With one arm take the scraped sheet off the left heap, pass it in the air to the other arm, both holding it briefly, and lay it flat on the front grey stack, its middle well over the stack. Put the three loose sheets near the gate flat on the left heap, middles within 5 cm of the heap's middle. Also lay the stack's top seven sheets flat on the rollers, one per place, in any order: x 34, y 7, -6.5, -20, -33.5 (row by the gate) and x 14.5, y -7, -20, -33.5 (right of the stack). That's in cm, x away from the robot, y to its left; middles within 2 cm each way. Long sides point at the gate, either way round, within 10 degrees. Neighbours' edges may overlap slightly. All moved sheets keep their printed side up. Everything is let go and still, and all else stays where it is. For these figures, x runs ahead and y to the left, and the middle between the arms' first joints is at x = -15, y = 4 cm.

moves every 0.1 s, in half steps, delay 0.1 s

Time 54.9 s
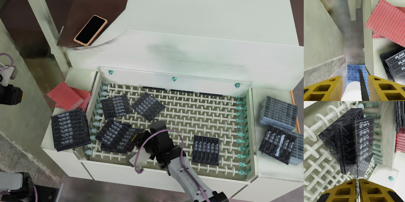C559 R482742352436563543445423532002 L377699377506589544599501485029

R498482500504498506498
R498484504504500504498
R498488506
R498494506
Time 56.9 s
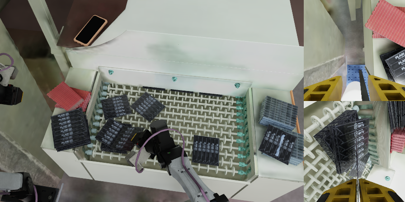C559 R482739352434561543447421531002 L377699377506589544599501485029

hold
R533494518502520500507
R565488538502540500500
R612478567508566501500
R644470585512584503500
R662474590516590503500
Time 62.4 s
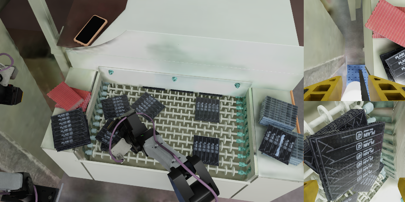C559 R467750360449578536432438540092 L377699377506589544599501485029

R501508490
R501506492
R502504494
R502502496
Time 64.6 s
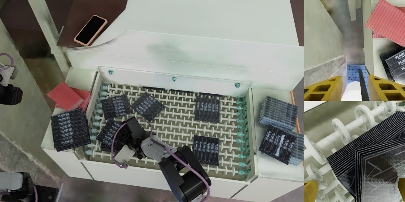C559 R473765357459586529423450540092 L377699377506589544599501485029

R577516449490504493500
R556510464490506495500
R538504474492506495500
R504488498498506502500
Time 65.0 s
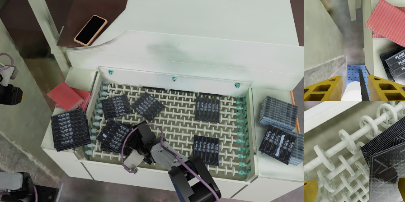C559 R481765352460587528424452543092 L377699377506589544599501485029

R475472518505506510500
R462466526507504514471
R452464533509502513471
R467482520504500508460
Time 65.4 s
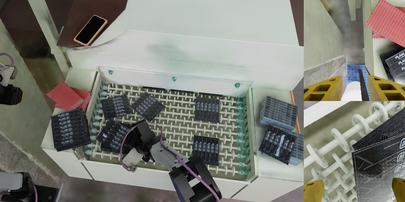C559 R479762354459586530426449543071 L377699377506589544599501485029

R486496507500500504475
R502492500505500512460
R508480497511502521461
R514462493518502533474
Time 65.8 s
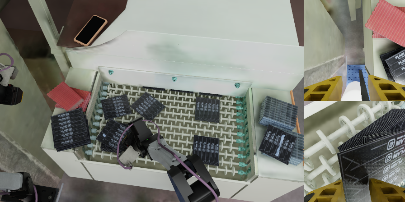C559 R475758357453582533428443539021 L377699377506589544599501485029

R533476476510502527486
R544484469504502524491
R542476473505502522494
R545458475503502516495
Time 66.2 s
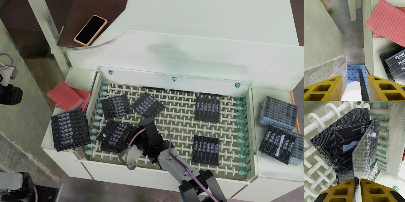C559 R476748356438566542441425531006 L377699377506589544599501485029

R541438481503502512500
R531458484498502506500
R519482487
R506488494
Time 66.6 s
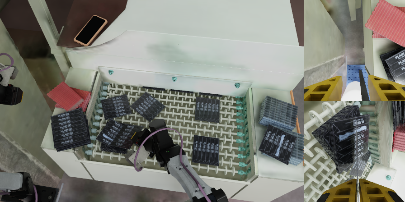C559 R482742354435562544446422531002 L377699377506589544599501485029

R502486502
R502482504504498504498
R502482504504498504498
R500484504504498504498
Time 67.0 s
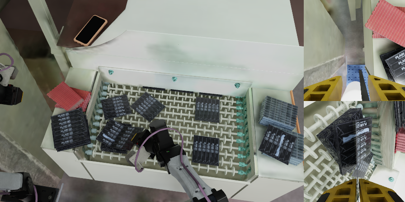C559 R482742353435563542446422533002 L377699377506589544599501485029

R498484504506500504498
R498486504506500502498
R498490506
R498494506
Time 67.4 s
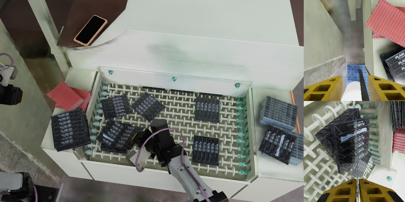C559 R482740353434562543447422531002 L377699377506589544599501485029

R500498504
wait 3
R531500510500528500507
R561500516498558498500
R597500512496590500500
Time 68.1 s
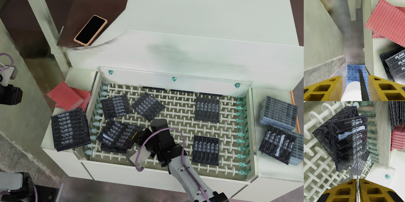C559 R483739354436561547448421532002 L377699377506589544599501485029

R623508506494610502500
R628516496494614504500
R623524488496610504500
R617526485498606504500
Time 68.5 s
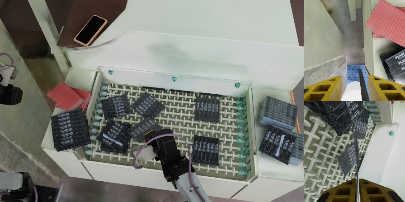C559 R498734355462556573470417548003 L377699377506589544599501485029

R615522485504604504500
R612516493515604509500
R612512499525604512500
R596544500521582511500
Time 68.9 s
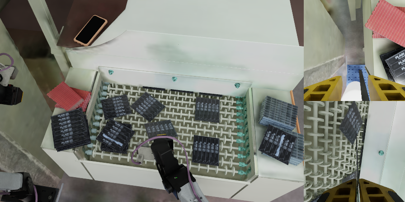C559 R512735353500551586499414551003 L377699377506589544599501485029

R576568503519558509500
R554580499510536503500
R540576497504522500500
R528560494500514500500
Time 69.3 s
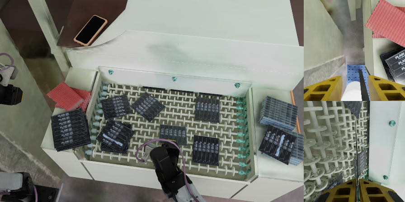C559 R519746352515549586509413549003 L377699377506589544599501485029

R521560491496510500500
R513564477488508503500
R512578463478508503500
R510574463478506501514
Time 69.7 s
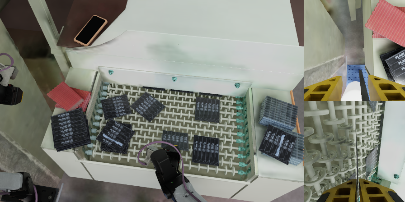C559 R522755351518553583509415553003 L377699377506589544599501485029

R510572465478504499506
R518568463478504493500
R522552465481506491500
R533538454483512487518
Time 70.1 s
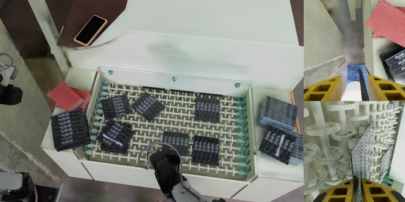C559 R522764348519561577510421560007 L377699377506589544599501485029

R544538439479516483518
R530528430481506485510
R510516429483496489500
R472502474482476495500
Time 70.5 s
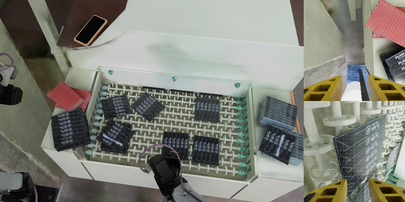C559 R521764342518564575509423564025 L377699377506589544599501485029

R447498517474462498500
R443490554464464498527
R440486570458464499527
R446490572456468501513
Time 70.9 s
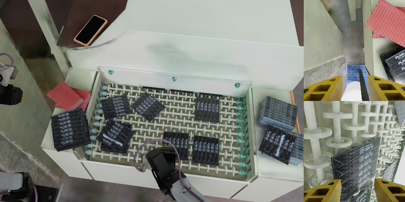C559 R514761348508572569501430572045 L377699377506589544599501485029

R456500565452472501500
R462512561452474499500
R466522558450476497500
R464530564458480497500
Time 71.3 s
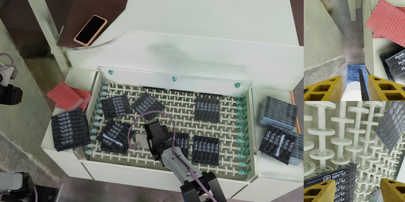C559 R506755366498582557495443582052 L377699377506589544599501485029

R465536572464484498500
R470548570472490498500
R476558568476494496500
R487560549480498493500
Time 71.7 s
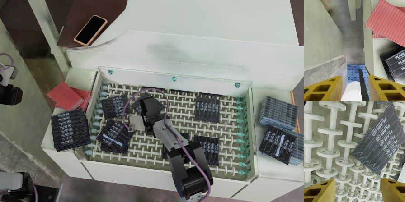C559 R499757383493587549490451587052 L377699377506589544599501485029

R494558536484500493500
R504546508486502493500
R509536491486502493500
R511530481488502495500
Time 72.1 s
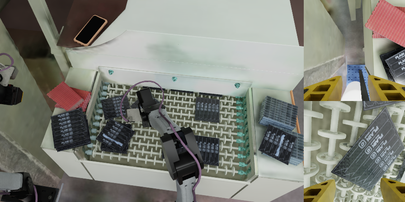C559 R496761392493588546489453588052 L377699377506589544599501485029

R511528481488502495500
R511530479488500493500
R513530481488500493500
R511530481488500495500
R509524485490502495500
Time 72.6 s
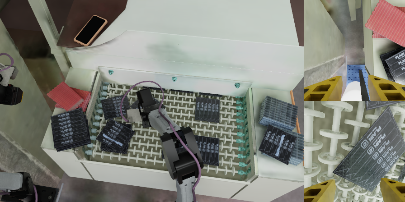C559 R496762391494589545489455589052 L377699377506589544599501485029

R507514490494500496500
R504506494
hold
hold
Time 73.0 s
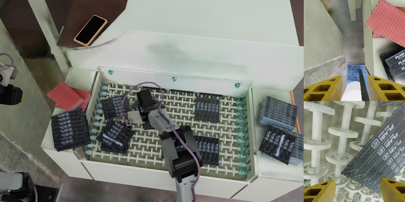C559 R497765390495591541488458590052 L377699377506589544599501485029

hold
R508516501496502498500
R512532503492502499500
R512542503490502499500
R504542504490500499500
R495520514
R487508523500498502500
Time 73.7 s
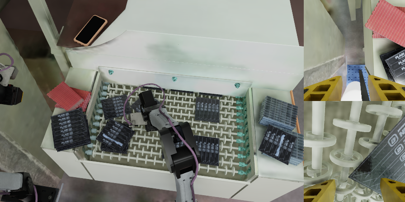C559 R500771390498593536489464593051 L377699377506589544599501485029

R486506531
R486504537506498506500
R487504541510498505500
R485508541512500507500
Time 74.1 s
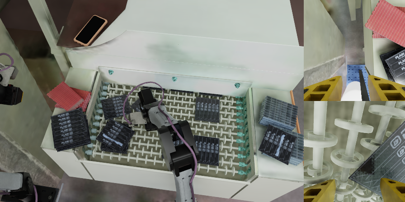C559 R500771390499595533488468594051 L377699377506589544599501485029

R485514543510500507500
R485520545510500507500
R485522545510500507500
R485520545512502507500
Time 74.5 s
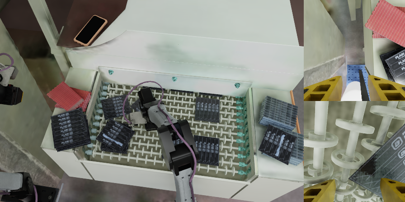C559 R499771390500595531487470594051 L377699377506589544599501485029

R487520545515502509500
R487520545515502509500
R487520545515502509500
R487520545515502509500
R487520545515502509500
R487520545515502509500
R487520545515502509500
R495510518516502507500
R506500494516504507500
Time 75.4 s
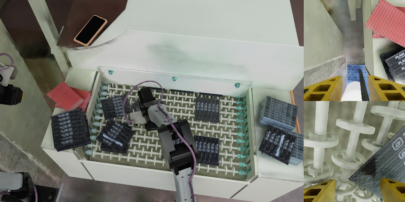C559 R499771390499595530486470594051 L377699377506589544599501485029

R498476498521502509500
R490456505520502507500
R487448515518502507500
R487448517518502507500
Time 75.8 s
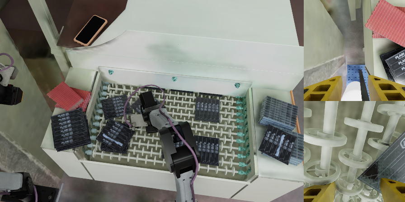C559 R500771388498594534487466593051 L377699377506589544599501485029

R491460515514502505500
R493472508510502505500
R492476506508502503500
R492476506508502503500
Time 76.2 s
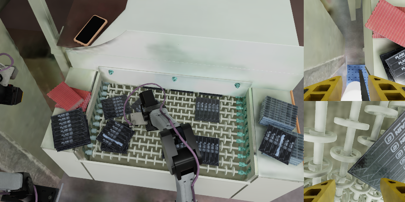C559 R500769389497593538487462592051 L377699377506589544599501485029

R494476506508502503500
R494480506506502504500
R494490502
R496500500
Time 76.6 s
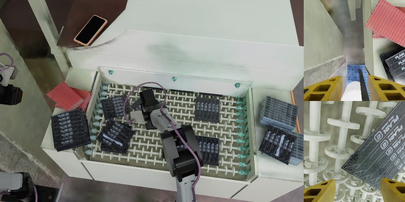C559 R499765390496591541489459591051 L377699377506589544599501485029

R496502498
R498504498
hold
hold
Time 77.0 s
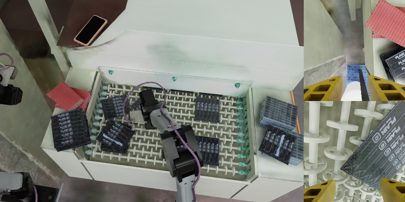C559 R499765390496591541489459590051 L377699377506589544599501485029

hold
R498514500498500500500
R496522500496498498500
R494528500494498498500
R494530498492498499500
R496534500492500499500
R498534500492500499500
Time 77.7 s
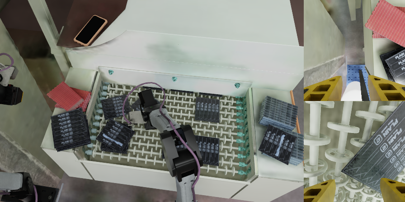C559 R499766390496591540489459591051 L377699377506589544599501485029

R498534502492500499500
R496534504492500499500
R496530504492500501500
R496520506
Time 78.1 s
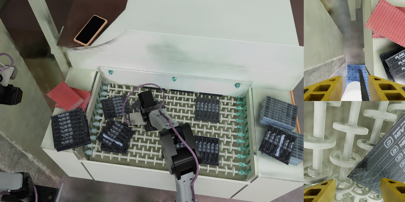C559 R499770390497592538489462592051 L377699377506589544599501485029

R496516506
R496516504
R496516504
R496516504
R498514502
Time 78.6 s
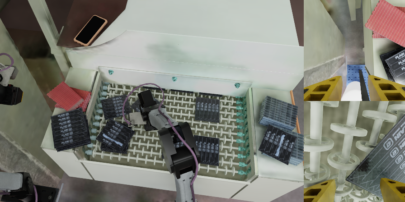C559 R498770391497592538489462592051 L377699377506589544599501485029

R500512496
R502510494
R503510492
R503510492
R502508502498498498500
R499508510
R497506518500498498500
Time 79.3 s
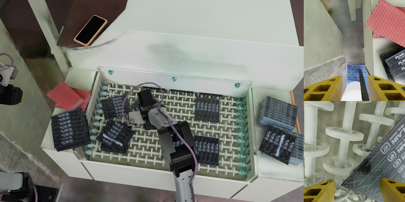C559 R497771392496593538489462592051 L377699377506589544599501485029

R499504518
R501500514502498498500
R503504510
R503510510500498498500
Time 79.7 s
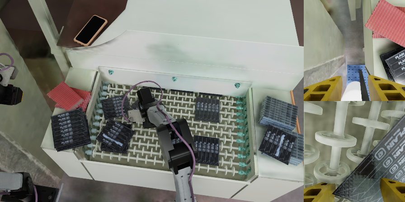C559 R497772394496593537489463592051 L377699377506589544599501485029

R503514510
R501516510
R500512504
R500510500
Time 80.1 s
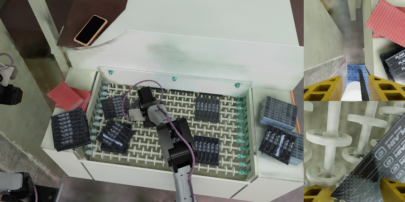C559 R497773396496593537490462592051 L377699377506589544599501485029

R502510500
R502510500
R502510500
R500510500
R500510500
R500510500
R501504492
R503496484
R505488478510498499460
R506482474520498501460
R508470467530498500461
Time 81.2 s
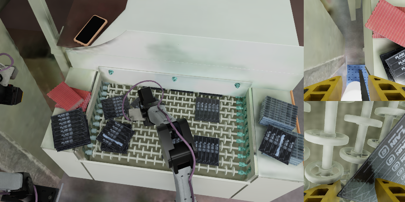C559 R496769397494590543490456589031 L377699377506589544599501485029

R517488451526500496477
R521484449524502494484
R500500500500500500487
R500500500500500500489
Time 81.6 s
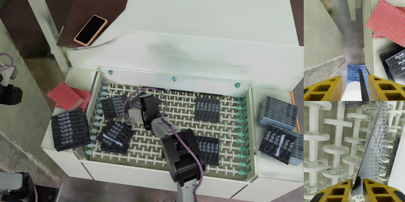C559 R496760397490576564493436576010 L377699377506589544599501485029

R502514496494500498491
R508534467490498497493
R515522449492498495494
R522510430495500490494
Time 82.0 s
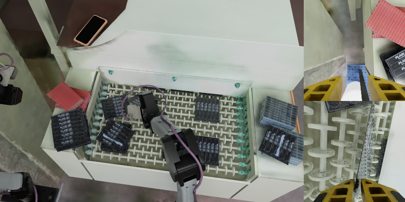C559 R495758400489574567494433574007 L377699377506589544599501485029

R529498414497500488494
R530490404497500484494
R523474420499500486495
R518458443503500488496
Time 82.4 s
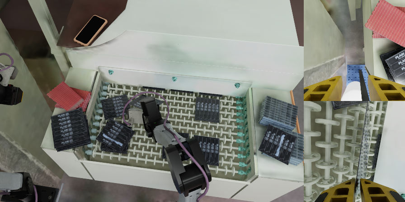C559 R496753391488570571494428570005 L377699377506589544599501485029

R522438463501502488496
R520420475499502490500
R517434483499502490500
R513448491503502492500
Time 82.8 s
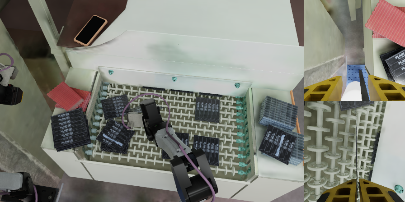C559 R498747386490573568491432572002 L377699377506589544599501485029

R510456499510502493498
R508458501512502495498
R506458504512500497498
R504458504512500497498
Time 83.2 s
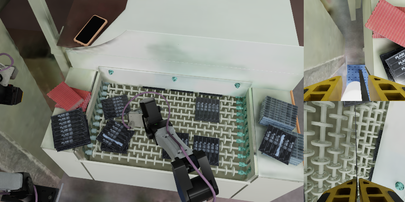C559 R499747385492574567491433573002 L377699377506589544599501485029

R502460506512500499498
R501464510512500501498
R497474512510500501498
R497484510508500501498
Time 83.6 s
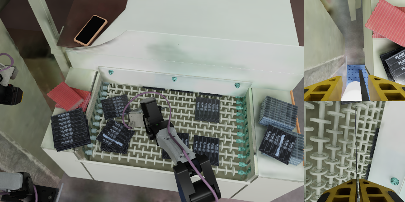C559 R500743385492573568490431572002 L377699377506589544599501485029

R497490510506500502498
R497492508
R494494506
R496496504
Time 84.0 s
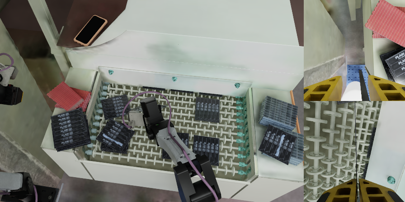C559 R499742386493571570490430571002 L377699377506589544599501485029

R498498502
R498500502
hold
hold
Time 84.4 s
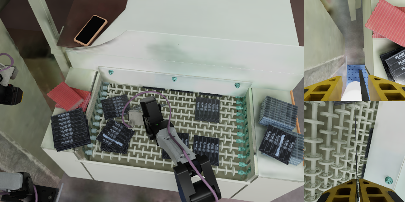C559 R499741386492570571490429569002 L377699377506589544599501485029

hold
R491488481494502496507
R481474461490504493500
R464440442487506491500
R458416431489510491500
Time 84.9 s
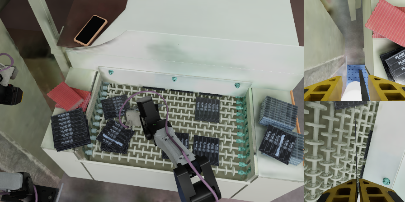C559 R495738384492571570488429570002 L377699377506589544599501485029

R436394436500508496500
R420388445510506501500
R396406446516500505500
R378424448523498511500
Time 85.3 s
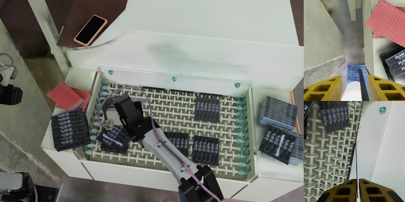C559 R478717377488565575486424564002 L377699377506589544599501485029

R366458442521496511500
R358488445519494509500
R356518445514494507500
R356532445512494505500
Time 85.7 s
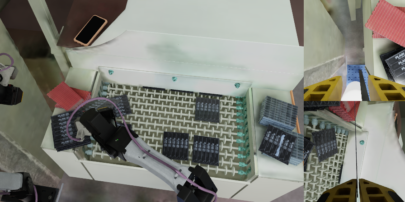C559 R453707364475555580485416552002 L377699377506589544599501485029

R372544448508496503500
R385546455504498504500
R412542468502498504500
R428536478502500504500
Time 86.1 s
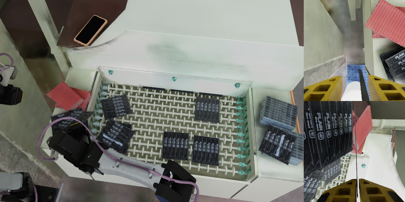C559 R430714353467552579479415548002 L377699377506589544599501485029

R459538491500502504500
R478546499498504504500
R498568494492504499500
R509594485486506493500
